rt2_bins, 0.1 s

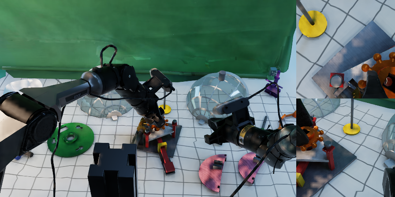R 415 -172 100, 77 48 -43, 53 -85 0, 0. L 444 -23 80, 29 -42 -86, -82 -57 0, 30. Camera -228 -36 718, 76 5 -64, 6 -100 0

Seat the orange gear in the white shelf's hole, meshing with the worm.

0 128 128 128 128 128 128 255 128 128 127 129 128 124 204
